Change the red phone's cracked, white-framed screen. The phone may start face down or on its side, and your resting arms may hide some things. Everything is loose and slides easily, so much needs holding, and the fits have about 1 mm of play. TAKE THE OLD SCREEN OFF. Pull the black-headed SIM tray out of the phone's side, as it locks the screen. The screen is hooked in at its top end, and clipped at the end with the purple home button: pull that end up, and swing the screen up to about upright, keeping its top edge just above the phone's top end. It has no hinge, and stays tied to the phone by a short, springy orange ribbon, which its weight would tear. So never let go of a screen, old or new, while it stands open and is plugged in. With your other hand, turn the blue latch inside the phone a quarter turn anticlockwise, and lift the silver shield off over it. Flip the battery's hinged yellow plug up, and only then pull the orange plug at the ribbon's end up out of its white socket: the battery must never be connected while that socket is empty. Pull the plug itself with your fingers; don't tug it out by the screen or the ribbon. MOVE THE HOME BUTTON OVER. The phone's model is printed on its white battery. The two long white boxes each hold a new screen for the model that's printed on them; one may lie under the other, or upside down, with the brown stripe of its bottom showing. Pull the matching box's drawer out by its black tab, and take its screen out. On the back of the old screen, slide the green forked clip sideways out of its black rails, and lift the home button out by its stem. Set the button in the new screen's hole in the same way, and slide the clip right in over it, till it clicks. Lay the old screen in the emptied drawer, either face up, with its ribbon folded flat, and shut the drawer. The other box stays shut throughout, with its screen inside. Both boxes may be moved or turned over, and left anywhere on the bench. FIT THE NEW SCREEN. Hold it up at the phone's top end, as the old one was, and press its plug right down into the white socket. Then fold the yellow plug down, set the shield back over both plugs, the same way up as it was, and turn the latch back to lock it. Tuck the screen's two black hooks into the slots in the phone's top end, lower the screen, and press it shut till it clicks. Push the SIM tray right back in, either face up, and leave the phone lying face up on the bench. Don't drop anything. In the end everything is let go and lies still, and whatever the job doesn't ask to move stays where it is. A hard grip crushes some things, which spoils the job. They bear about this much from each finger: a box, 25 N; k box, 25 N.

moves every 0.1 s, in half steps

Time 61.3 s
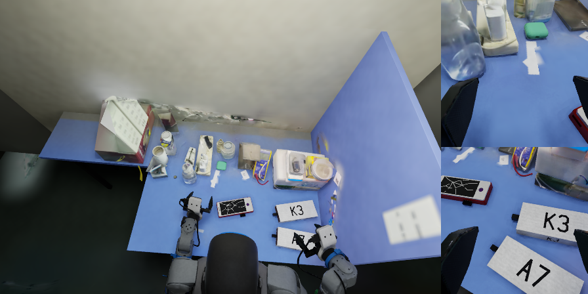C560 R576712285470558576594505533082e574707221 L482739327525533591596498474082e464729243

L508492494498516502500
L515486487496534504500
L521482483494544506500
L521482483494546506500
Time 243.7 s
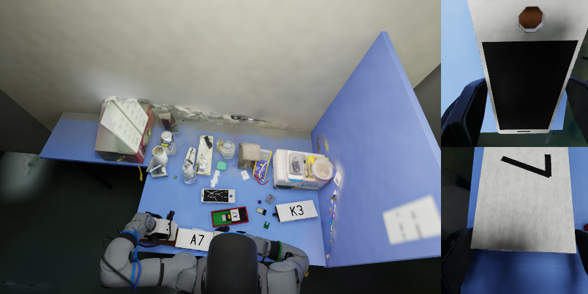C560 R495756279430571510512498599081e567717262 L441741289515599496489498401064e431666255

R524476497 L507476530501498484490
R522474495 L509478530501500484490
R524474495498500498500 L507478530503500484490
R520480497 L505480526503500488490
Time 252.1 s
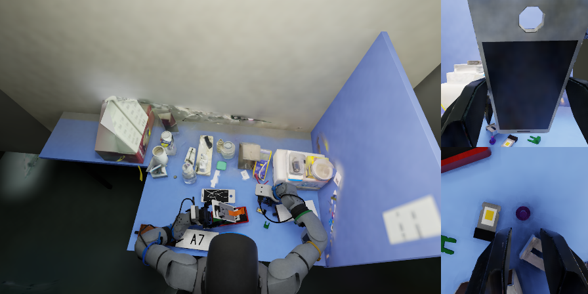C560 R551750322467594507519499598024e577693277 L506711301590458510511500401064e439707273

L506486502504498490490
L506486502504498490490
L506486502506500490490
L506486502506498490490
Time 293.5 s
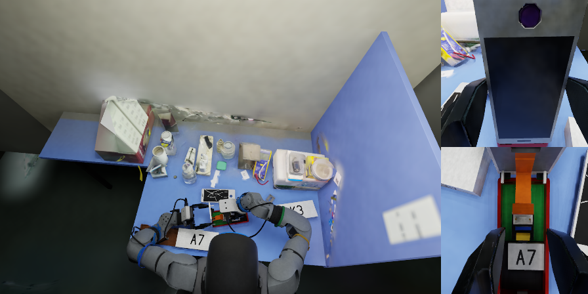C560 R508742305451587493488501599035e567697284 L493732303599501512512501401064e435701271

R492514496499498522500
R490514498499500528500
R490502506503500522500
R490500506505500512500
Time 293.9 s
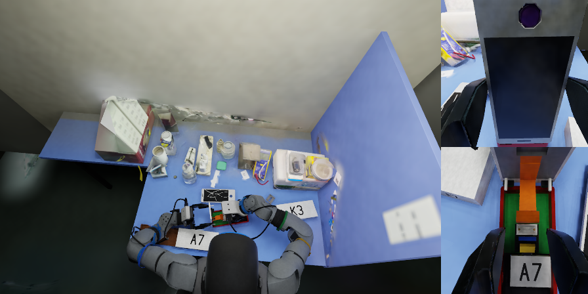C560 R507744304440580492488501599035e569700280 L493732303599501512512501401064e435701271

R492504504504500506500
R492508502
R490508498500498504500
R492510498
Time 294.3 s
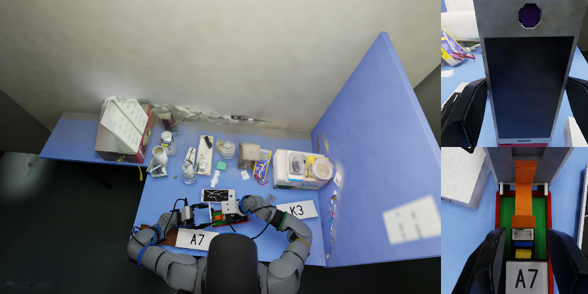C560 R506745304438578493488499599035e568702280 L493732303599501512512501401064e435701271

R494510496
R494508496
R494508496
R494508498500500502500
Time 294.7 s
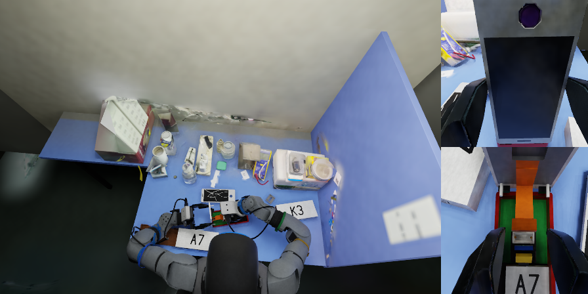C560 R505747304438578493488500599035e567702280 L493732303599501512512501401064e435701271

R494508498
R494506498
R494506496
R494508496
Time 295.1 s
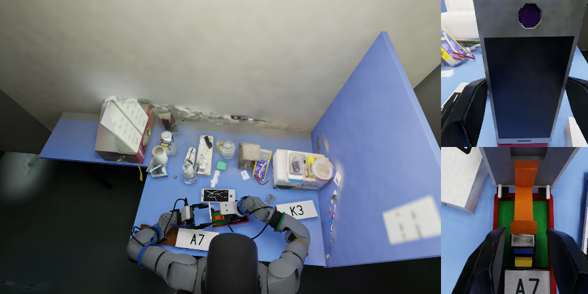C560 R504748304437578493488499599035e567703280 L493732303599501512512501401064e435701271

R494508496
R494508496
R494508496
R494506496
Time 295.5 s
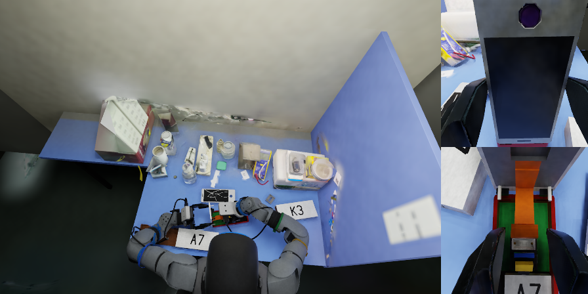C560 R503749304437578493488499599035e566704280 L493732303599501512512501401064e435701271

R496504496
R498502496
R498502496
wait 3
R500500498500500500482
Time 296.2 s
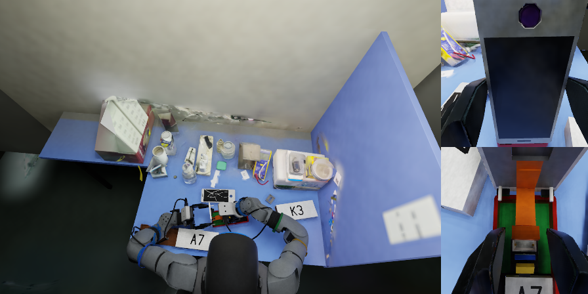C560 R503749304437578493488499599032e566704280 L493732303599501512512501401064e435701271

R500500500500500500482
R500500500500500500489
R500500500500500500494
R500500500500500500494
R500500500500500500494
R500500500500500500504
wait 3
R502504502500500496500 L502500502
R504508502500500494500 L504500502500500498490
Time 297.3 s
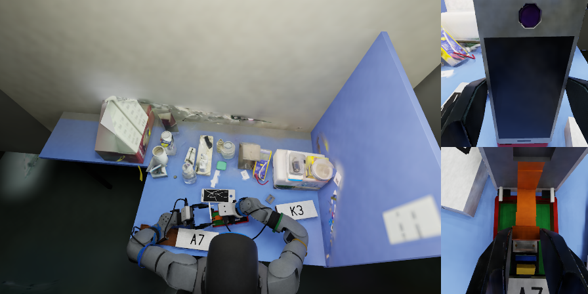C560 R503750303438578493488500599023e566704280 L493732303599501512512501401064e435701271

R504510502500500492500 L504502502500500496490
R504508504502500492500 L506500502
R504508504502500492500 L504500504502498494490
R504508504502500494500 L506498504502498494490
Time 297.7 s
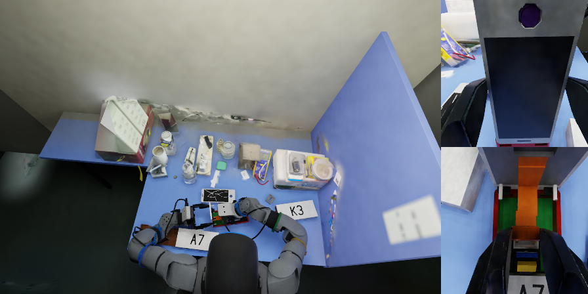C560 R503751303441581493488500599023e565704280 L494733303599500512512500401064e435703271

R502504504 L504498504
R502504504502498496500 L504496504
R502504504502498494500 L504496504502500496490
R504506504502498492500 L506498502502500494490
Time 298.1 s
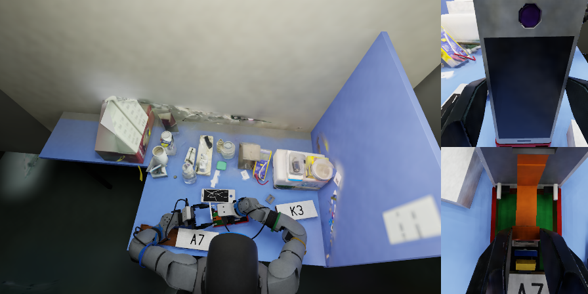C560 R504753304443582493487500599023e564704281 L494733303599498512513500401064e436703271

R504508504502500492500 L506498504502500494490
R504508504502500492500 L506496504502500494490
R502506504502500494500 L504496504502500494490
R504506504502500494500 L506496504502498494490
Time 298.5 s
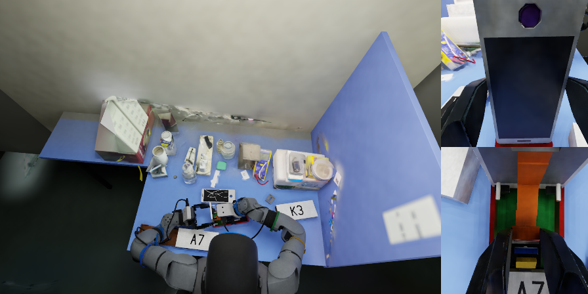C560 R505754304447584493487500599023e563704281 L495733303599496512512500401064e437705271

R502504504 L504496504
L504496502
L502496502
L502496502
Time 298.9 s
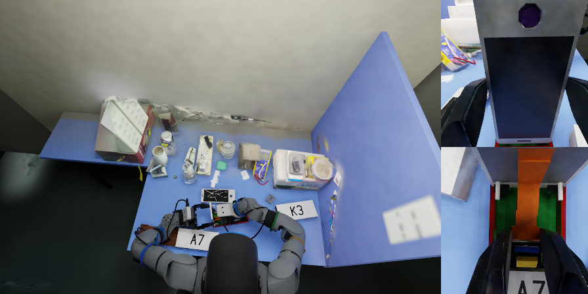C560 R505755304448585493487500599023e563704282 L495733303599495513513500401064e437705271

hold
hold
hold
hold
R500506500 L504500500498500502490
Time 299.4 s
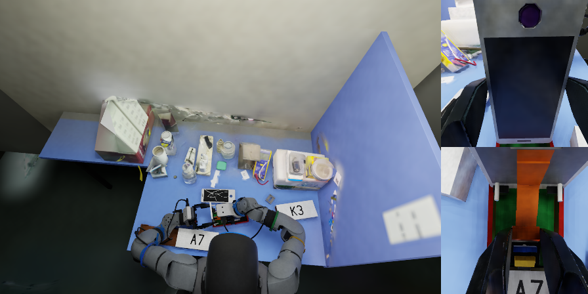C560 R505755304448585493487500599023e563704282 L495732304599494513513501401064e437705271

R500510500 L506500500498500506490
R500510500 L506502500498502506490
R500512498498498508500 L506504498498502510490
R500512498497498514500 L508506500498502510490
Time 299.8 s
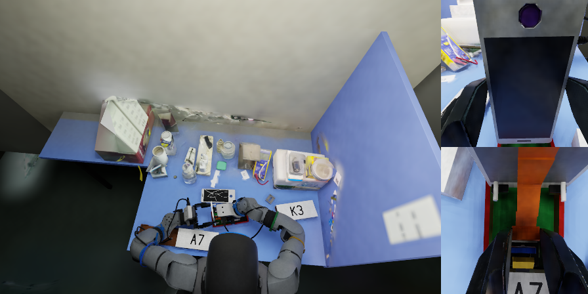C560 R505756304446584493487500599023e563705281 L496732304599497514514500401064e436704272

R502508498497498524500 L512504497499502512490
R504502502497500530500 L510504500499502512490
R504500500496500534500 L510504498499502514490
R502498502496502532500 L508506500499500514490
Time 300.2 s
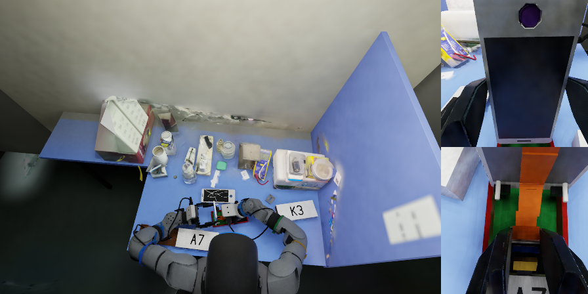C560 R505757304434574491485499599023e565707278 L498732304599503514514500401064e436702272

R502498502495502522500 L506504498498500510490
R504498500495502522500 L506504498498500510490
R504498500495502524500 L506504500498502510490
R502498500495502522500 L506504498498502510490
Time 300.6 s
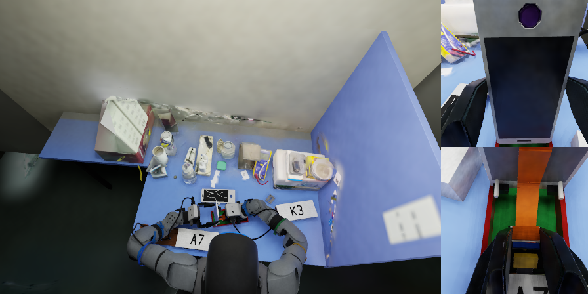C560 R505757305425565490485498599023e566709275 L499732304599508514514500401064e435700273

R504498500497502512500 L506504498498502510490
R504500500496502506500 L506504498498500510490
R504500500 L504502500500502508490
R506502500 L504506498500502506490
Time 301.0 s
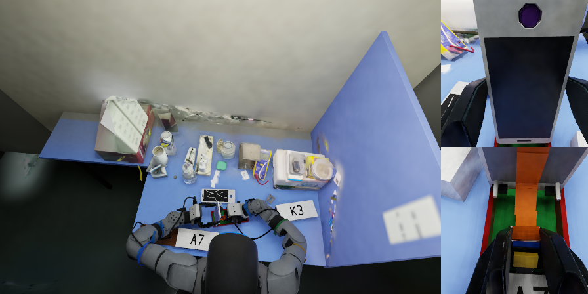C560 R505757305423563489485498599023e565710275 L500733304598512514514500401064e435699273

R506504500 L502508500500502506490
R506504500 L502508500
R506506500 L502508500
R506508500 L502508498
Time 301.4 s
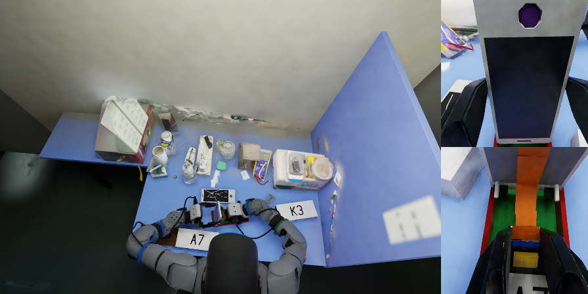C560 R506757305422562489484498599023e565710275 L500734304598513514514500401064e435699273

R506510500496504500500 L500508498
R506508500496506500500 L500508498
R506508500496506498500 L500508498
R506508500496506498500 L500506496
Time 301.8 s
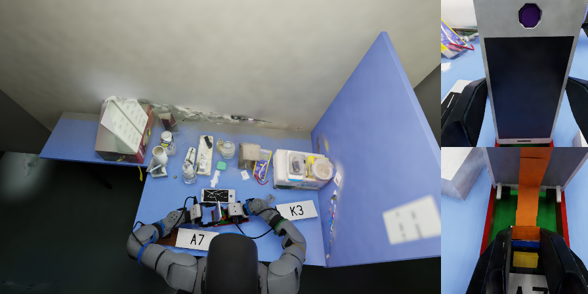C560 R506757305422561488484498599023e565710275 L500734305598513514514501401064e435699273

R506508498496506498500 L500506496
R506508500496506498500 L500506496
R506508500496506498500 L500506498
R506508498496506500500 L500506498
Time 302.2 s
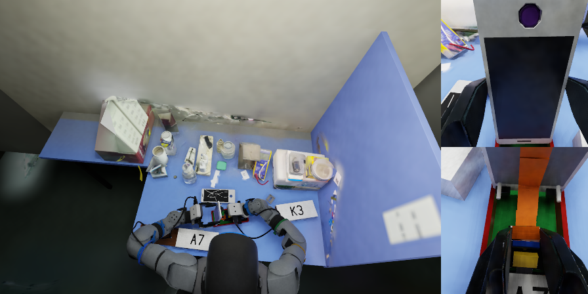C560 R506757305422561489484498599023e565710275 L500734305598513513513501401064e435699273

R506508500496506500500 L500506498
R506508500496506500500 L500506498
R506510498496506498500 L500506498
R506508498496506498500 L500504498
R506508498496504498500 L500504498
